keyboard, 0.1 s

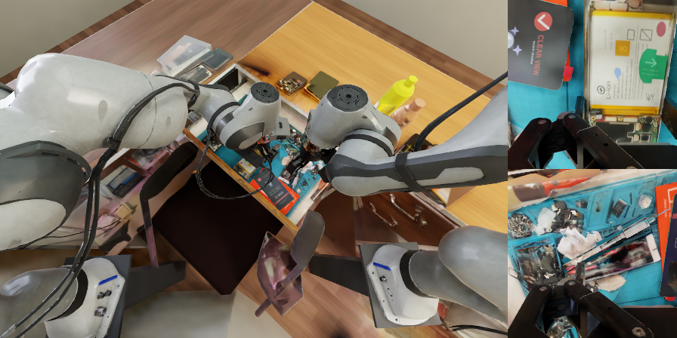R 185 644 260, 0 100 0, -80 0 -60, 80. L 40 722 334, 0 100 0, -76 0 64, 71. Camera 734, 3 93 35, 100 -3 0

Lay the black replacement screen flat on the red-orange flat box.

R> d2 r2 x1 L> x40
